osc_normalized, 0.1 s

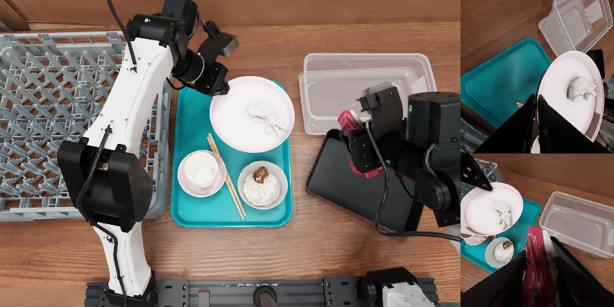R 295 -183 242, 62 24 -74, 34 -94 -2, 34. L 438 60 174, 8 -54 -84, -60 -70 39, 5. Camera 65 39 788, 33 2 -94, -2 -100 -2

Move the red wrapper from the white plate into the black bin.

[-0.020, -0.078, -0.063, -0.004, 0.004, -0.040, 0.31, 0.000, 0.000, 0.000, 0.000, 0.000, 0.000, 1.00]
